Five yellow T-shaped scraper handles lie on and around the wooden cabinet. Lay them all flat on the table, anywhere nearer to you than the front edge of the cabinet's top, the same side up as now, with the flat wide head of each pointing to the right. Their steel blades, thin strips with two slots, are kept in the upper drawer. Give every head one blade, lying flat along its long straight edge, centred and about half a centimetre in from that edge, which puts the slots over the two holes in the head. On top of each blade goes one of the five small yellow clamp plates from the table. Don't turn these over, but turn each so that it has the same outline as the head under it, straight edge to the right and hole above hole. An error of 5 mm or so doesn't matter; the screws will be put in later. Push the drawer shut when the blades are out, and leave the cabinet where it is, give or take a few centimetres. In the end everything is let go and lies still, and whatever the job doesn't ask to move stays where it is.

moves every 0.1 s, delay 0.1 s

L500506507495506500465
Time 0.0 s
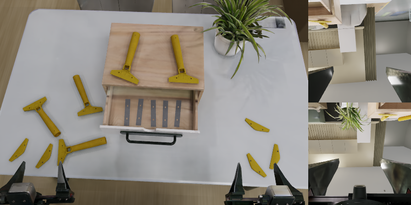C567 R557657275501507600400496501085 L425660278498509600400494499085

L500511515491512500465
L503510519490517501478
L505504520492519502500
L504507522491521503500
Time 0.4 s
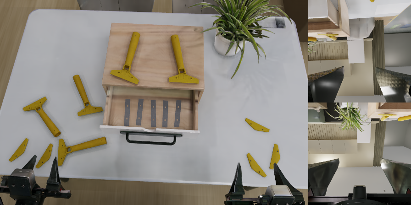C567 R557657275501507600400496501085 L425666283511524596401495512051

L502511524489523504500
L502515527487526507500
L502519528485527509500
L502525528483529511500
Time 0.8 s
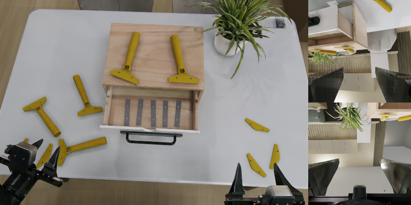C567 R557657275501507600400496501085 L425671293535542584409495541051

L501529528482531512500
L502530528482533515500
L503531526482534516500
L501532525483534519500
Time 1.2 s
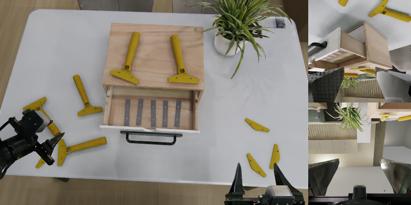C567 R557657275501507600400496501085 L424680307552565555432494573051

L499533523484533520500
L499533523487534522500
L498533524488534523500
L497534527490535525500
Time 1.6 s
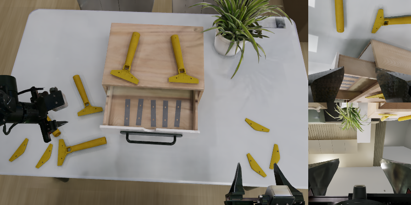C567 R557657275501507600400496501085 L424691321547586522469493595051

L496534528492536526500
L495535528495537528500
L494536530498537528500
L493536532502538528500
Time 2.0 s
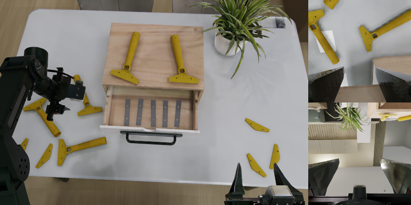C567 R557657275501507600400496501085 L423702337518598504516493598051

L493537533505538528500
L493536536510538526500
L493536541513539525500
L493532539514535521500
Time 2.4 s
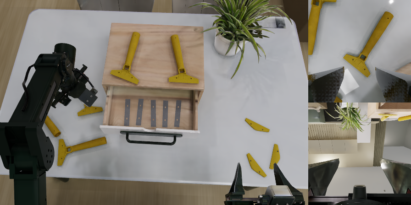C567 R557657275501507600400496501085 L422712352487598514561497579051

L494531534514531517500
L495527529513527513500
L496523528513525511500
L497515517508515507500
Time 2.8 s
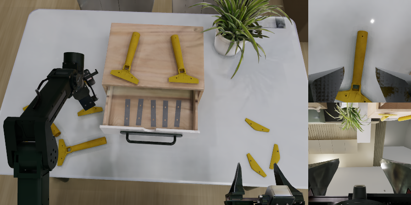C567 R557657275501507600400496501085 L421721365478589539586499550051

L496512505502506503500
L497510497
L498510495
L498511495
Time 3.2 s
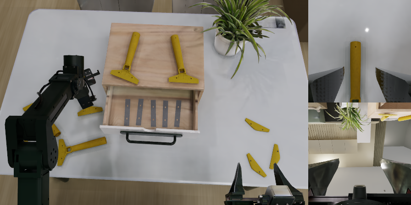C567 R557657275501507600400496501085 L421721369478585547591500542051

L498511495497500500500
L498508495
L498504497
L499502499
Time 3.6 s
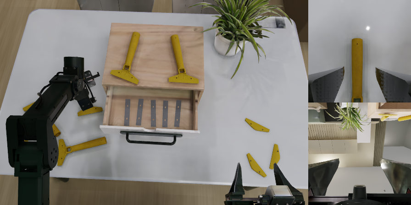C567 R557657275501507600400496501085 L421724368478586545591501542051

L500502499
hold
hold
hold
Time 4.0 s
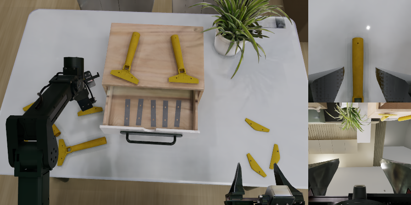C567 R557657275501507600400496501085 L421724367478587545591501542051

hold
L500514499
L499528499
L498538498
L497540498499500500500
L498529501
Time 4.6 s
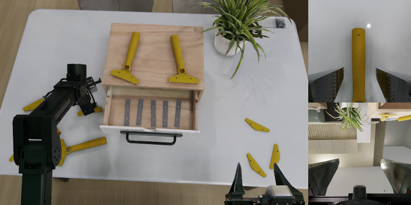C567 R557657275501507600400496501085 L420735366478587544591502542051

L498520502
L499508503502500500462
L500501503502500500462
L500498502501500500476
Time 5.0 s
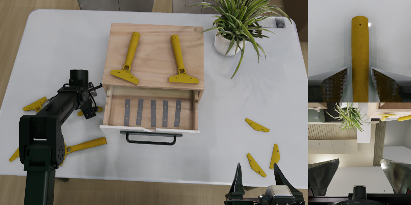C567 R557657275501507600400496501085 L420743366478587543591502542031

L500499501500500500488
L499499501500500500488
L499499501501500500488
L499495500
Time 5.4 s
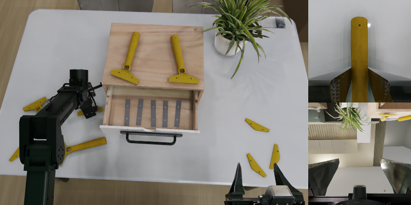C567 R557657275501507600400496501085 L420742366478587544591502542025

L500491500
L500484501
L500477502
L500483502
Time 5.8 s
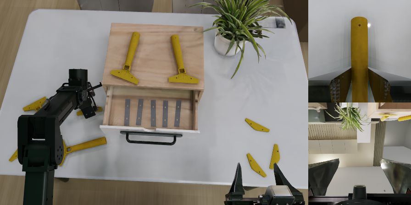C567 R557657275501507600400496501085 L420740366478587544591501542025

L500492501
hold
hold
hold
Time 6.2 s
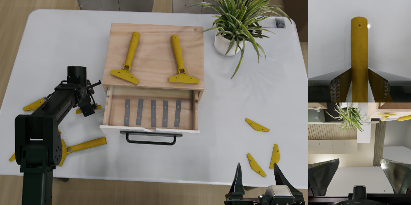C567 R557657275501507600400496501085 L420737366478587544591501542025

hold
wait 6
L499491495500495500490
L499482490500491500490
L497484475501476499490
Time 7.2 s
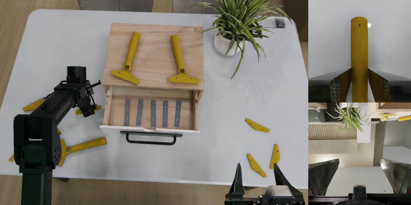C567 R557657275501507600400496501085 L419735365477587543589501545025

L496493460502463498490
L495501453502458498490
L494501455503458498490
L495503465504465499490
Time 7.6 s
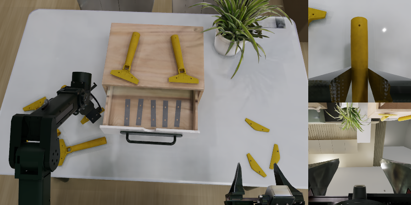C567 R557657275501507600400496501085 L417732350463588531564500577025

L496507471503471499490
L498517483502483500490
L499523492501492500490
L500523497
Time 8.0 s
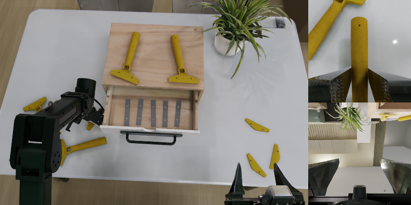C567 R557657275501507600400496501085 L415735341456587521538497592025

L501516501
L501507504
L501503502
L501502501
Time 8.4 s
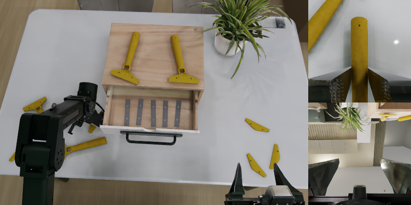C567 R557657275501507600400496501085 L415740341456587521537497593025

L501502500
L501502500
L501502500
L501502500
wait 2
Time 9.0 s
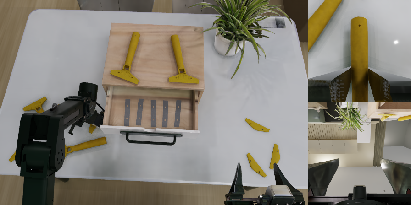C567 R557657275501507600400496501085 L415741340456587521537496593025

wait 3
L500502500
L500504500
L500504500500500500520
L500502500500500500520
L500500500500500500514
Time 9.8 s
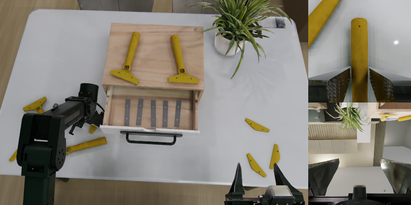C567 R557657275501507600400496501085 L415742341456587521537496593036

hold
L500485499
L500469498
L497455499500500495500
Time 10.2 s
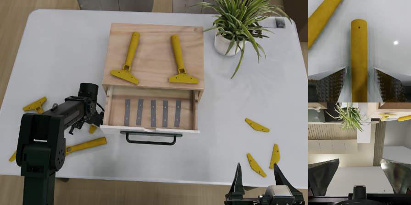C567 R557657275501507600400496501085 L415739341455587521537496593043

L494453498500501490500
L486474496498503473500
L481494495497506459500
L484510496496508455500
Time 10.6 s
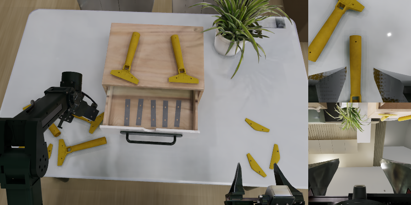C567 R557657275501507600400496501085 L411726342475594523536487592043

L493513498497510459500
L506513499499511468500
L509511497498509475500
L507505498499506485500
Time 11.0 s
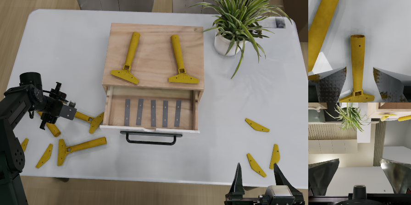C567 R557657275501507600400496501085 L407731342520596521535473590043

L506501497499503493500
L504499497500501497500
L503498498
L503498499
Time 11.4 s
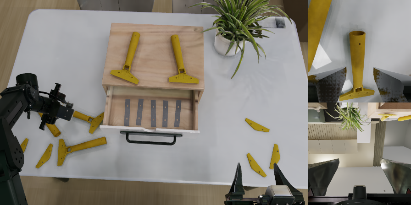C567 R557657275501507600400496501085 L408732341528594520535471589043

L503497500
L502497500
L501498500
hold
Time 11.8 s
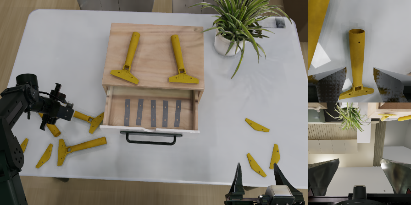C567 R557657275501507600400496501085 L408732341530593520535470589043

hold
hold
L502514502
L504527506
L504531507
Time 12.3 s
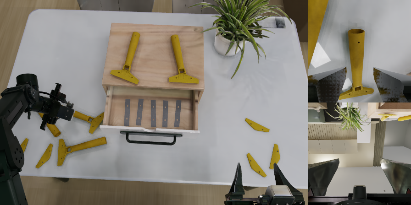C567 R557657275501507600400496501085 L409734342530593520535469588043

L505527506
L502513505500499500469
L501506503500499500469
L500502502500500500481
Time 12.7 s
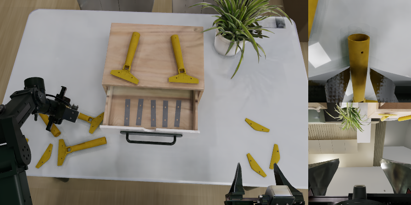C567 R557657275501507600400496501085 L410741343530593520536470588029

L500503501500500500486
L501503500500500500486
L501503499500500500486
L501498500
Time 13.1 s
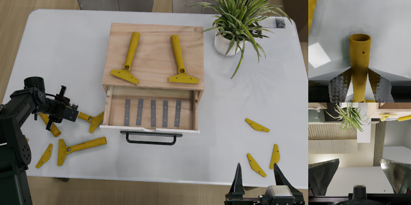C567 R557657275501507600400496501085 L410741344530593520535470588027

L501494500
L500486500
L500479500
L500483501
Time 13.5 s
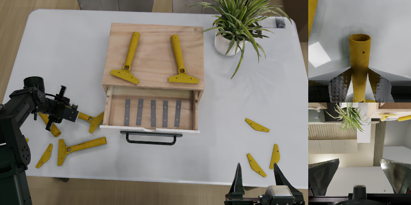C567 R557657275501507600400496501085 L410739343531593519535470589027

L500492501
hold
hold
hold
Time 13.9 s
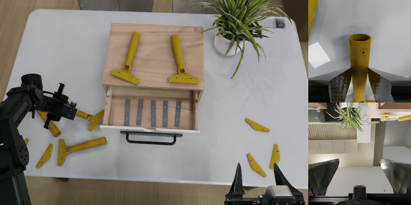C567 R557657275501507600400496501085 L410736344531593520535469588027

hold
L503488494
L506478489500499500490
L514479476501497501490
L520486464501496501490
L527493453501495501490
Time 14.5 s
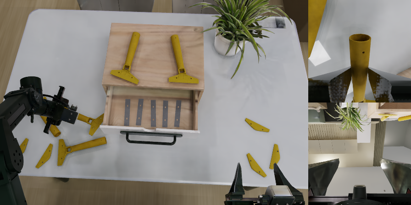C567 R557657275501507600400496501085 L414731335531593519534471589027

L530493452502493501490
L533492453504491501490
L536492454504490501490
L540493457504489501490
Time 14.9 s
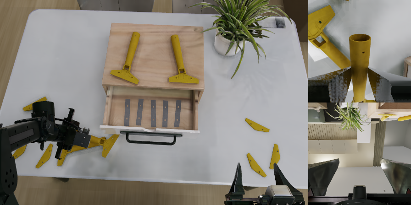C567 R557657275501507600400496501085 L427729313529594520527472592027

L544494460504488501490
L549496466504485500490
L552498471504482500490
L553500484505480500490
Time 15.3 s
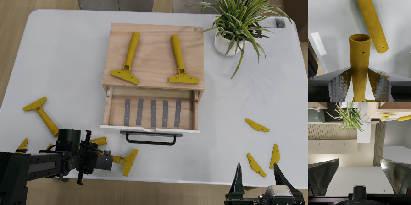C567 R557657275501507600400496501085 L446728294526594524516471594027

L553502494505478500490
L543508504505480499490
L534515507504483499490
L517519510503488499490
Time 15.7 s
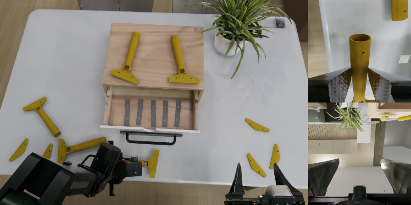C567 R557657275501507600400496501085 L465731289519593531497469595027

L508521509503493499490
L500518507503496500490
L501512507504498499490
L502503507504499499490
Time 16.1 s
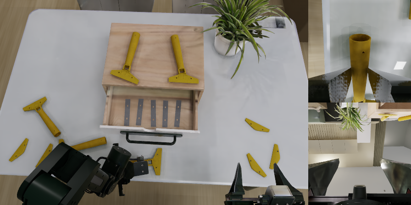C567 R557657275501507600400496501085 L467740290516593532491469595027

L502499507503499499490
L501497506
L501497506
L500498505
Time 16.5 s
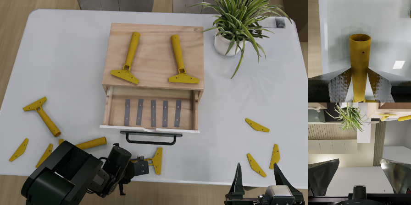C567 R557657275501507600400496501085 L468740291517593533490468594027

L500498505
L500498504
L500499503
L500499502
hold
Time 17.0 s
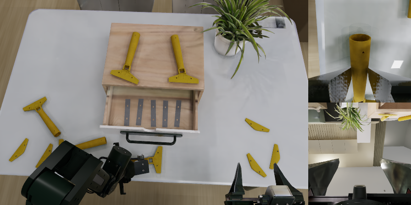C567 R557657275501507600400496501085 L468740291517592535490467594027

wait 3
L500501500
L500501500500500500518
L500501500500500500518
L500501499500500500514
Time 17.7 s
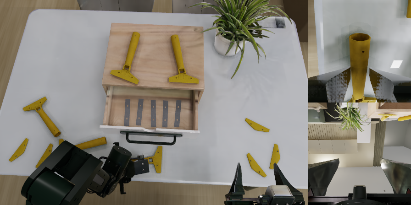C567 R557657275501507600400496501085 L468740292517592535489466594036

hold
R493502509499501501460 L500488496
R485503518498501502460 L500475492
R484501523499503502471 L499461490499499499500
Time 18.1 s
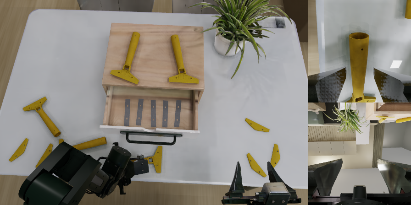C567 R554659277499511599400495500061 L468737291517592536489466593044

R486497524500504503491 L496457487498497499500
R484495526501504504500 L475460491496484492500
R481495528501504504500 L456465495494471485500
R476498533499504505500 L444467500495463480500
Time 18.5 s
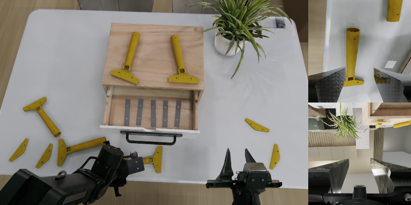C567 R546661286500516599400494501043 L462721289519591537474468591044

R473499538498505506500 L447466502498463477500
R467503544497505506500 L449465503502463477500
R464506547496505506500 L449464504505463478500
R461508549495504507500 L449463505508463480500
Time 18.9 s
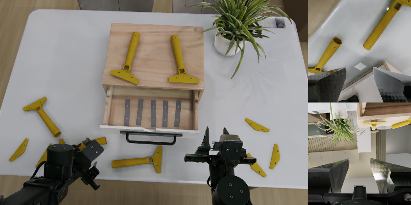C567 R533662302503521598401489506043 L439708289521585549427481565044

R461509550494504507500 L449463506510463481500
R460512550492504506500 L455466506510467484500
R460514549492504505500 L460469506511471486500
R460516548491503505500 L469475505510477490500
